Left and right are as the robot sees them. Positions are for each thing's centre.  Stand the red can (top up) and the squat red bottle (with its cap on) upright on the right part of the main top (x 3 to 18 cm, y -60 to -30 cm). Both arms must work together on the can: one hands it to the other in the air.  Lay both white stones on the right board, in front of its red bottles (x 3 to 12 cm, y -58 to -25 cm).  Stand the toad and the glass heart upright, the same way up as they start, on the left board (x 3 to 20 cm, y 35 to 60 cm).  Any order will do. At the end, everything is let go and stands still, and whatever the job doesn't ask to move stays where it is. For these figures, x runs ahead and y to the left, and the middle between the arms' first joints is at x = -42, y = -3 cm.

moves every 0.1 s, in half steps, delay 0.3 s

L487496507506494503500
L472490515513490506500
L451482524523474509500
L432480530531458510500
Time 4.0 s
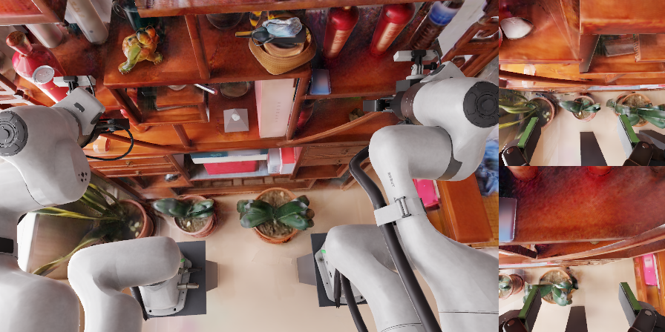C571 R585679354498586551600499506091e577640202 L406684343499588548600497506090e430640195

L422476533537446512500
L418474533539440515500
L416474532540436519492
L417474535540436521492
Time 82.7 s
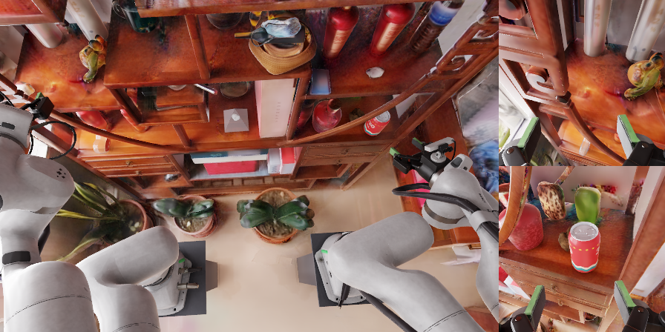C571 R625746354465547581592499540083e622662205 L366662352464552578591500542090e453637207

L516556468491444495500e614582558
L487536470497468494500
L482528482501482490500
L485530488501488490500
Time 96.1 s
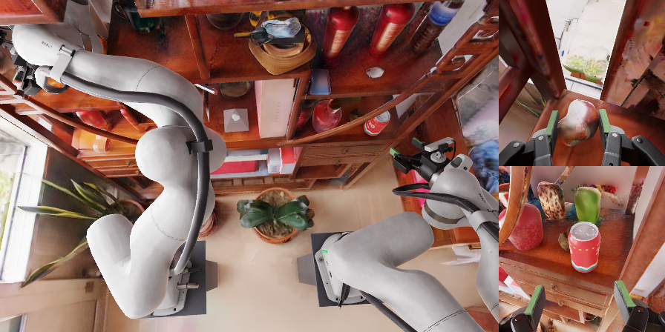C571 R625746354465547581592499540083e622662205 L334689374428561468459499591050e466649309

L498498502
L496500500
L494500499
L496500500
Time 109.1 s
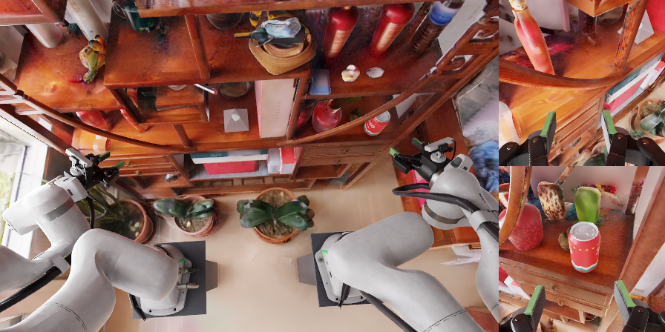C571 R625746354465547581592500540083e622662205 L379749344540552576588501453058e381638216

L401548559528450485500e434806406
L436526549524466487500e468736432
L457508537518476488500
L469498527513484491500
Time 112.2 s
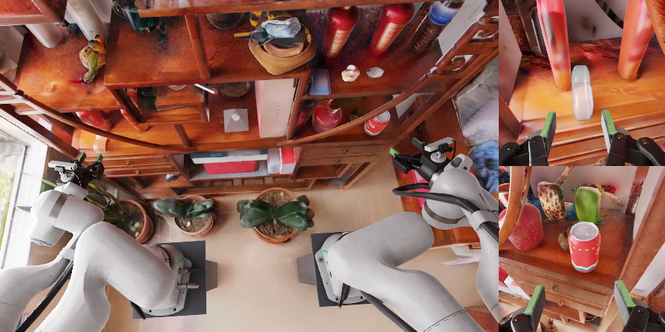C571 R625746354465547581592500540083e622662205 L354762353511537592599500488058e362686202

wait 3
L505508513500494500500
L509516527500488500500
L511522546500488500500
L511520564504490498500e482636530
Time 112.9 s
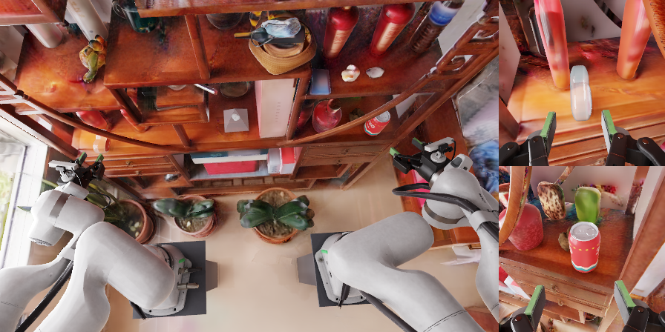C571 R625746354465547581592500540083e622662205 L355762353511538592599500488058e362689202

L506520573508492497500e477618542
L496524572507494495500
L492518568505492493500
L493510562503492492500
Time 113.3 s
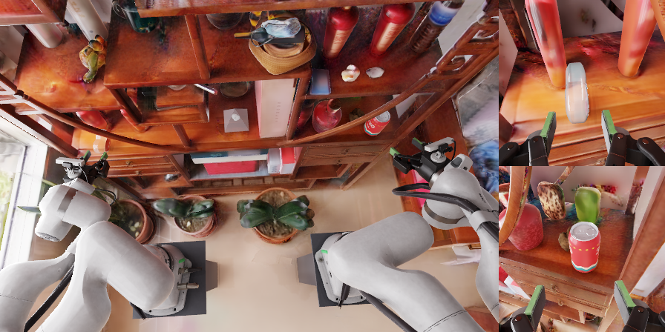C571 R625746354465547581592500540083e622662205 L358765358509539592599503489058e360698205

L491502545501492494500
L488500531503492494500
L484496518503492494500
L481494512503492494500
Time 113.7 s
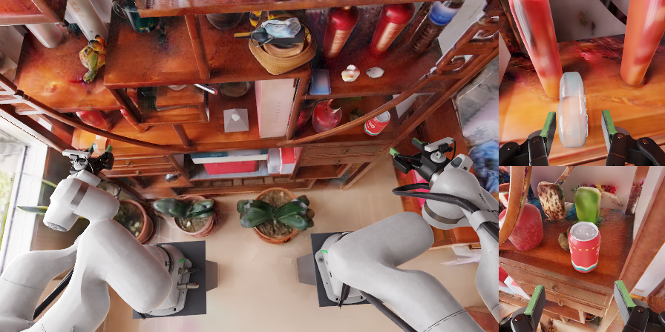C571 R625746354465547581592500540083e622662205 L359768366510538592599502489058e356705211

L483494508503492494460
L485494508503492494460
L487492509502492496460
L491492507502494498460
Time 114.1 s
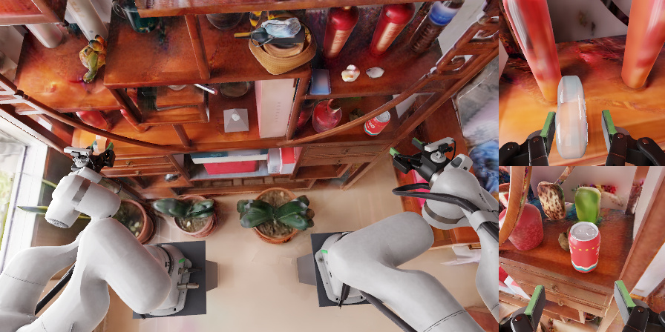C571 R625746354465547581592500540083e622662205 L359769367509538592599502489055e355708213

L495494505502496498465
L500494504502498498470
L500494502502500500470
L500494500500500500470e498490498
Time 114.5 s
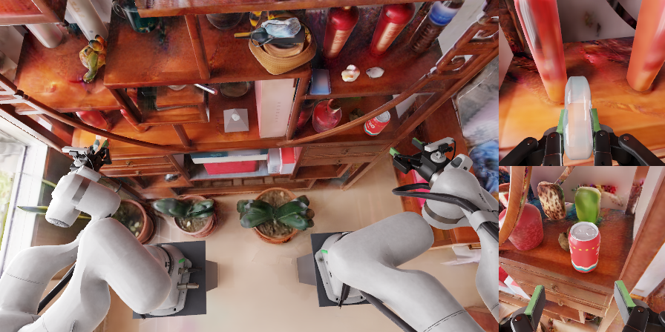C571 R625746354465547581592500540083e622662205 L357768368507538592600500492030e356710213

L500494498
L502496498
L506500497
L509500495
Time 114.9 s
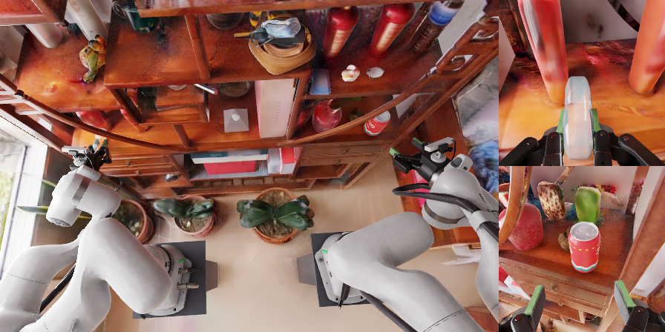C571 R625746354465547581592500540083e622662205 L356768369506537593600499494030e356711213

L509488495
L509476495
L506478497
L502480496
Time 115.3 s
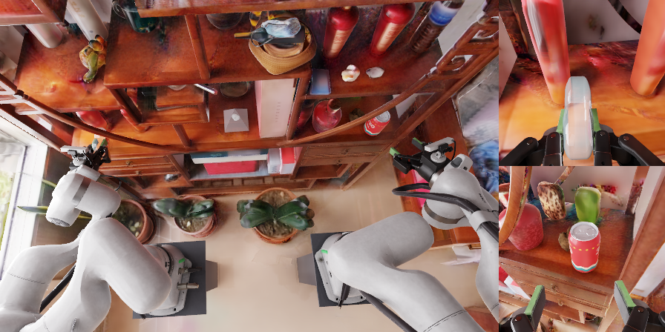C571 R625746354465547581592500540083e622662205 L357767369506537593600499494030e356711213

L500488496
L498492496
L498494498
L498494498
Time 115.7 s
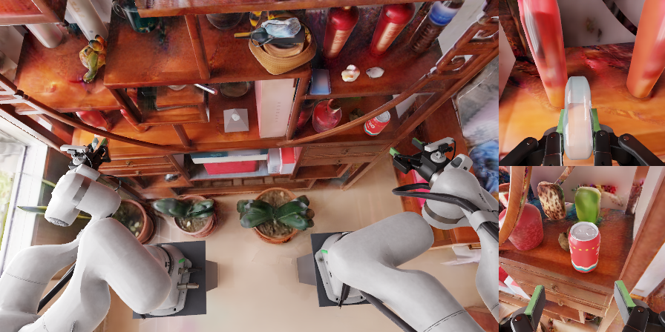C571 R625746354465547581592500540083e622662205 L357765369507537593600499493030e355709213

L500494498
L500496498
hold
hold
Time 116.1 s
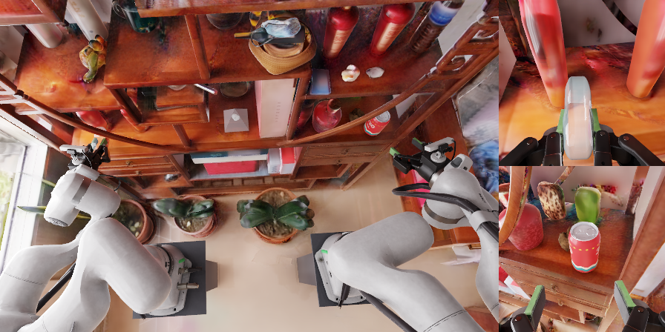C571 R625746354465547581592500540083e622662205 L357765369507537593600500493030e355708213

hold
hold
hold
hold
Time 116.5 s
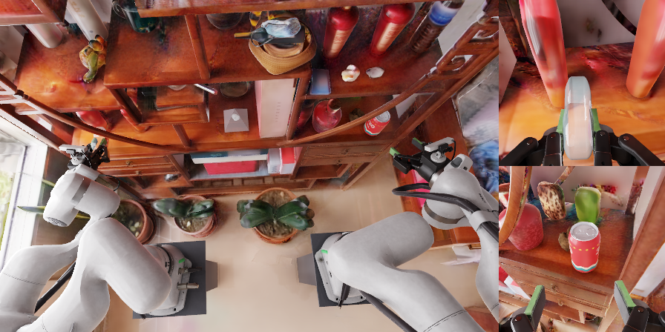C571 R625746354465547581592500540083e622662205 L357765368507538592600500493030e355707213

L499484488502504500490
L501468472502506500490
L501436440504510500490
L502408410506516501490
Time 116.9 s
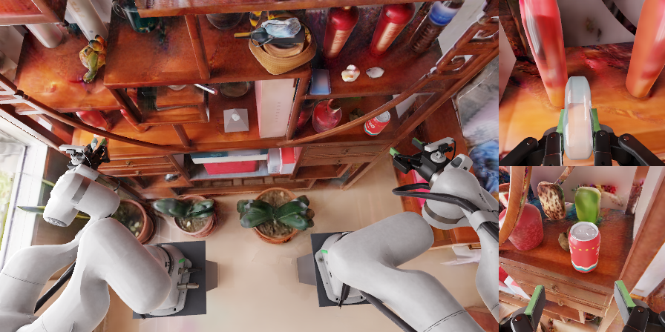C571 R625746354465547581592500540083e622662205 L357764368507538592600499493030e356705211

L506386382506520501490
L512378362502522500490
L526380362494524499490
L537386369490526499490
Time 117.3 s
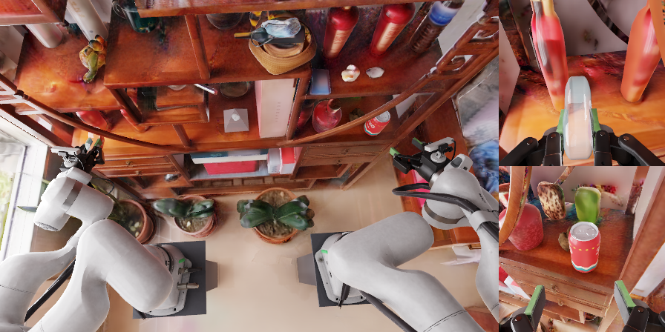C571 R625746354465547581592500540083e622662205 L356752362511532594599500488030e363690204

L552388397486526498490e694298478
L555388424484526498490e682350493
L559376461486524500490
L556360486490520501490
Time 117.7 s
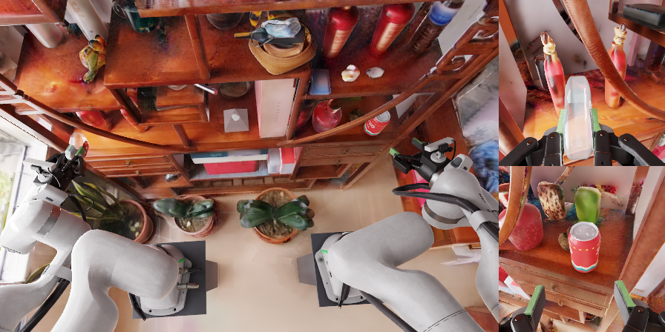C571 R625746354465547581592500540083e622662205 L358729345521529593598502478030e385661193

L551346510494516501490
L548336522496512502490
L546330536500508502490
L545320546504506500490
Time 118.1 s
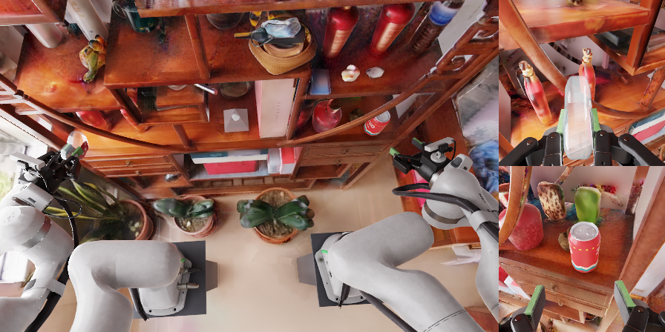C571 R625746354465547581592500540083e622662205 L368710342531536588594500467030e406645193

L541322563506502499490
L541328579508500497490
L539352595510498497490
L534374609510496497490
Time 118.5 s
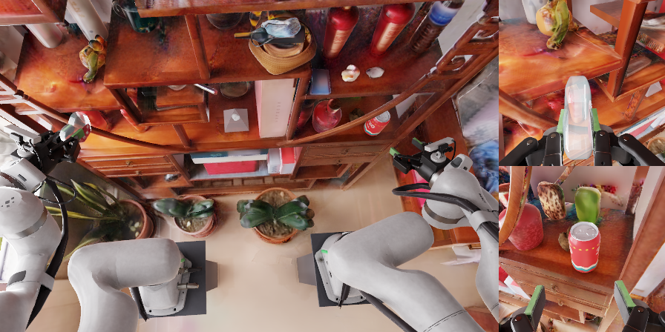C571 R625746354465547581592500540083e622662205 L379691349534541584593500463030e412641194

L522426607508494499490
L512468604506494499490
L495502580504494500490
L483518558506494501490
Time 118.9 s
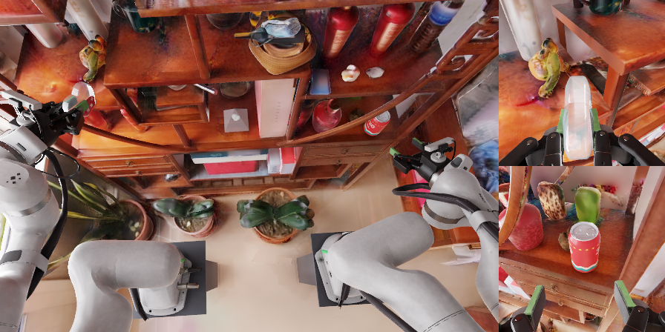C571 R625746354465547581592500540083e622662205 L389676362535539585592499462030e406638199

L469514543508494501490
L464504534510496501490
L463496524512496501490
L464496516512496501490
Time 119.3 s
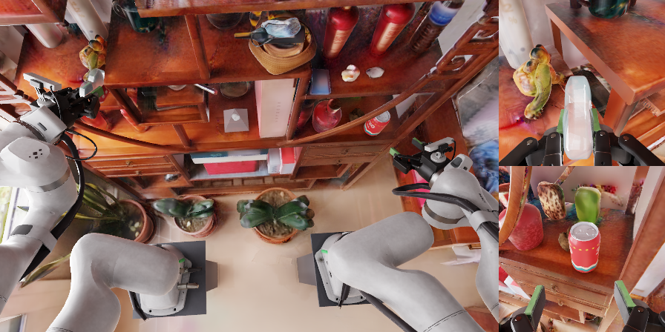C571 R625746354465547581592500540083e622662205 L394683371535541584593498463030e396634208

L465496510510496501490e479508506
L467496504508496503490e488506503
L468496502506496503490
L468496502506498503490
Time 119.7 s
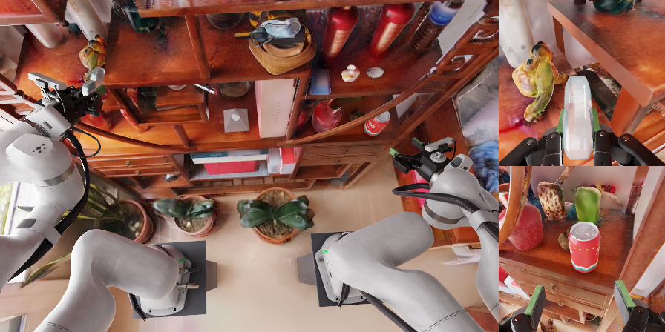C571 R625746354465547581592500540083e622662205 L393684374535539585593498463030e391634211

L468496502506498503540
L468496502506496503540
L471496503504496502540
L477492503504498502531
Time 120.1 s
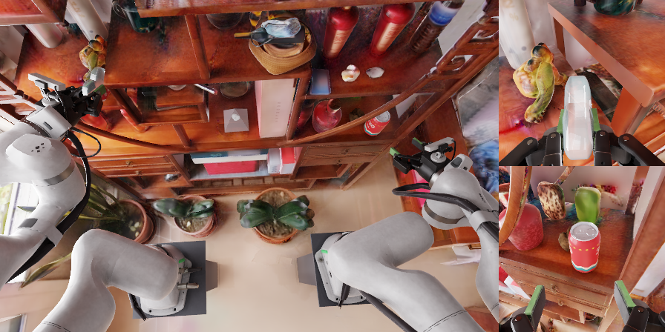C571 R625746354465547581592500540083e622662205 L393684374535538586593499463030e390634211

L483490504504498500522
L489488505502500500512
L496490504
L500494504
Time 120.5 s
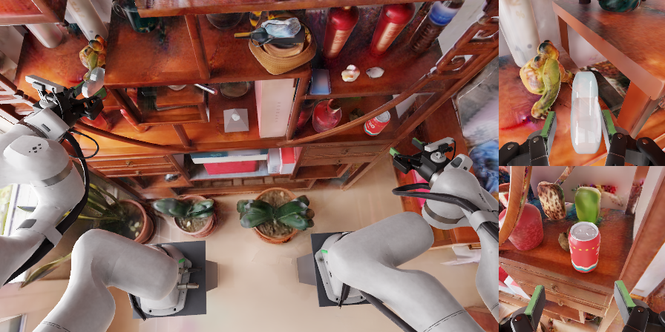C571 R625746354465547581592500540083e622662205 L390685374533538586593500464067e390634211

hold
hold
hold
hold
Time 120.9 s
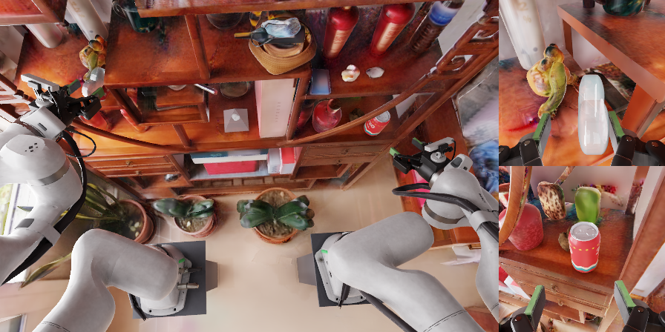C571 R625746354465547581592500540083e622662205 L389683374533537587594500465070e390634211

hold
hold
hold
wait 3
L498498482
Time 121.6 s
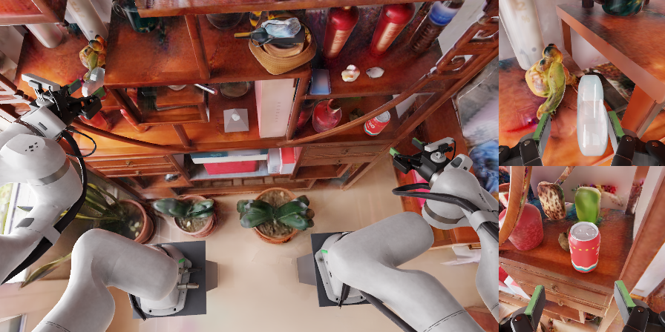C571 R625746354465547581592500540083e622662205 L389684374533537587593500464070e390634211

L498496466
L490496450
L485498438
L483494420
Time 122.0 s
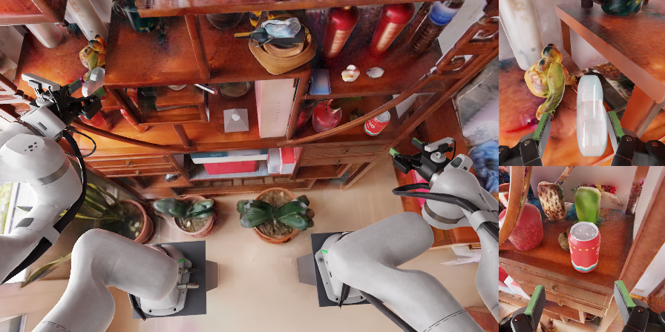C571 R625746354465547581592500540083e622662205 L389684374534537586593500463070e391634210

L483490405
L483460401500498500500
L485434406498496502500
L491426422
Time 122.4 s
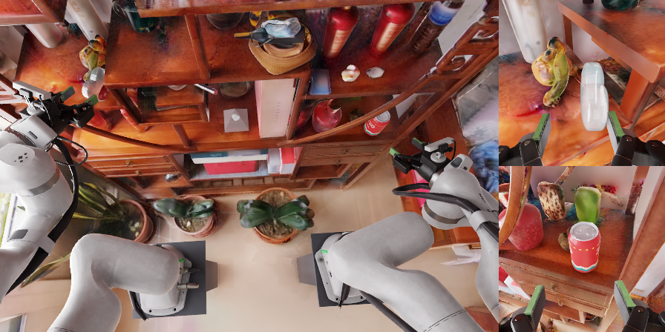C571 R625746354465547581592500540083e622662205 L384683366534538586593500463070e401635204

L495432441496496502500
L500456464e559514481
L504474482
L507490493
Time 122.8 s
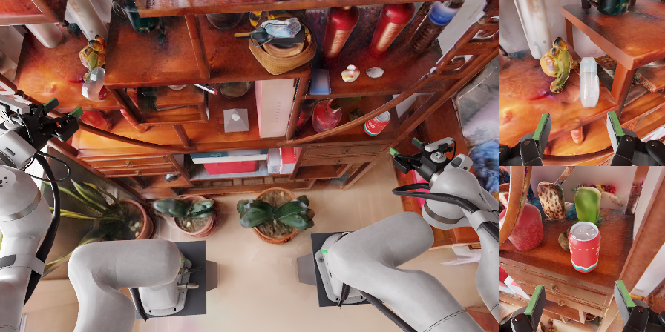C571 R625746354465547581592500540083e622662205 L381674354533539586593500464070e414639196

L508496497
L506498497
L506498497
L504498496
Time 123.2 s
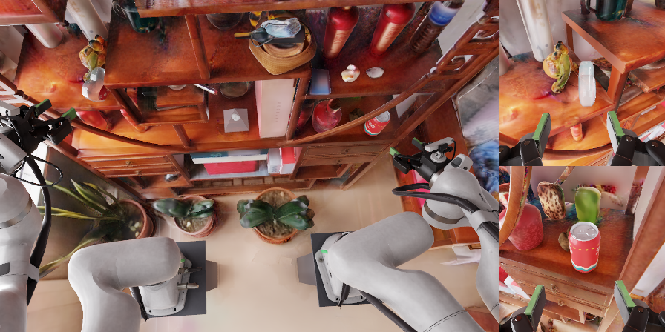C571 R625746354465547581592500540083e622662205 L380671352533540586593500464070e419640194

L502498496
hold
hold
hold
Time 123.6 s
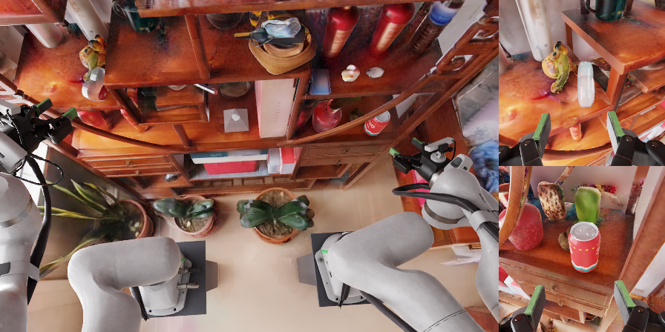C571 R625746354465547581592500540083e622662205 L381671352533541585593500464070e419640194

hold
hold
hold
hold
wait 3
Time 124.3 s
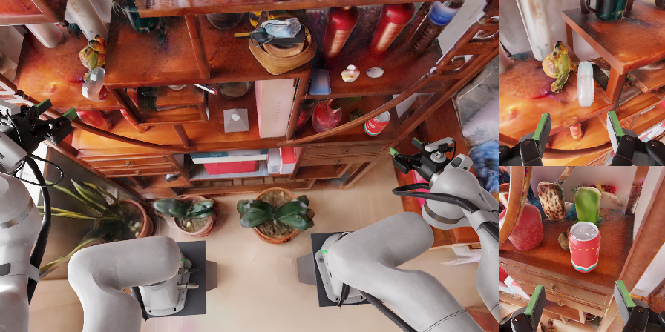C571 R625746354465547581592500540083e622662205 L381671351533541585593500464070e420640194

hold
hold
hold
hold
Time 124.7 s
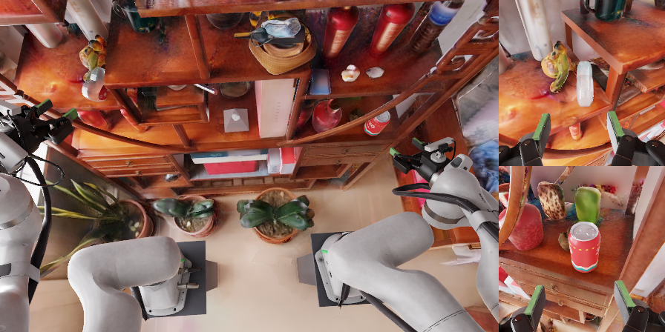C571 R625746354465547581592500540083e622662205 L381671351533541585593500464070e420640194

hold
hold
hold
hold
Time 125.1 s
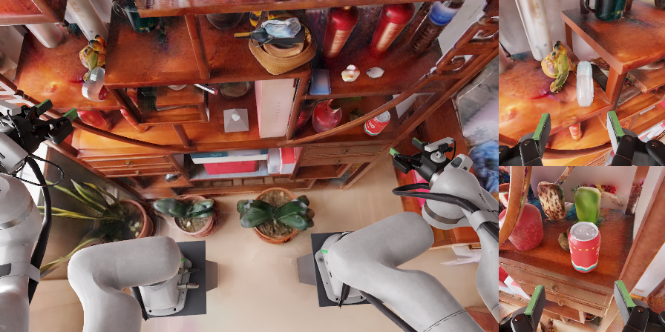C571 R625746354465547581592500540083e622662205 L381671351533541585593500464070e420640194

hold
hold
hold
hold
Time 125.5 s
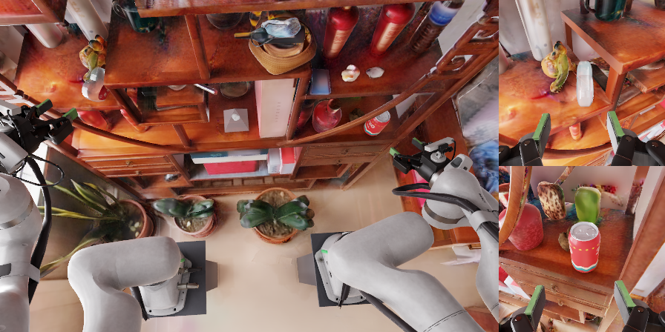C571 R625746354465547581592500540083e622662205 L381671351533541585593500464070e420640194

done
